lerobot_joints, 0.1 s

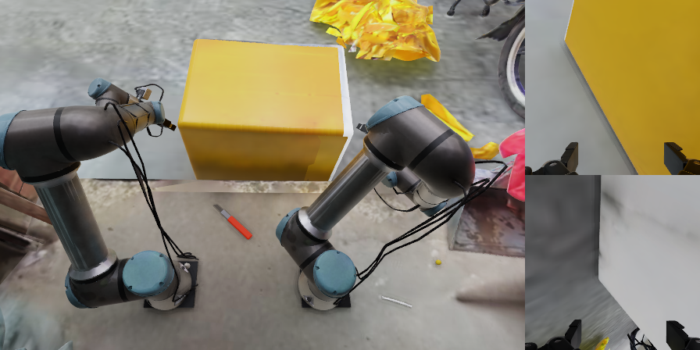R joints 35 -54 119 -166 -31 -32, 608 -478 227, 75 42 -51, -3 79 61, 87. L joints 99 -56 101 -137 -123 -142, 619 331 224, 11 -54 -84, -53 -75 41, 88. Camera -159 -43 1261, 47 -1 -88, 0 -100 1
{"right_j1.pos": 35.3, "right_j2.pos": -53.6, "right_j3.pos": 118.9, "right_j4.pos": -166.2, "right_j5.pos": -31.5, "right_j6.pos": -32.0, "right_grip.pos": 99, "left_j1.pos": 98.5, "left_j2.pos": -55.9, "left_j3.pos": 100.9, "left_j4.pos": -137.3, "left_j5.pos": -123.4, "left_j6.pos": -141.7, "left_grip.pos": 100}

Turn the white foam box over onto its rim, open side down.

{"right_j1.pos": 35.6, "right_j2.pos": -53.8, "right_j3.pos": 118.6, "right_j4.pos": -163.9, "right_j5.pos": -31.3, "right_j6.pos": -34.2, "right_grip.pos": 54, "left_j1.pos": 98.8, "left_j2.pos": -54.9, "left_j3.pos": 99.7, "left_j4.pos": -135.2, "left_j5.pos": -125.5, "left_j6.pos": -139.6, "left_grip.pos": 54}
